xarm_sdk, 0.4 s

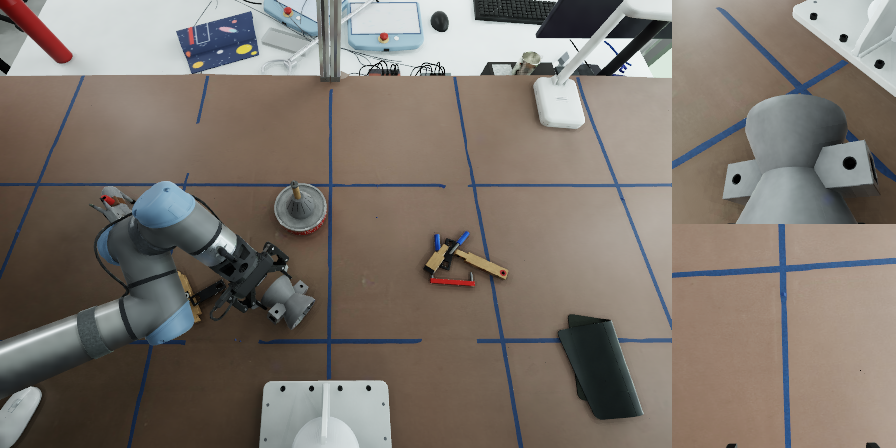R 400 -827 210, 3 9 -100, -5 -99 -9, 88. L 309 114 41, -34 -44 -83, -79 61 0, 81. Camera 227 -15 696, 35 -1 -94, -1 -100 1
right.set_servo_cartesian([400.4, -827.4, 209.6, -174.6, -1.3, -2.8])
right.set_gripper_position(850)
left.set_servo_cartesian([309.0, 113.7, 40.8, 179.9, -33.8, -127.6])
left.set_gripper_position(784)

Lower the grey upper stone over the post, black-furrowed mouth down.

left.set_servo_cartesian([359.7, 108.1, 133.6, 197.0, -21.0, -146.5])
left.set_gripper_position(393)
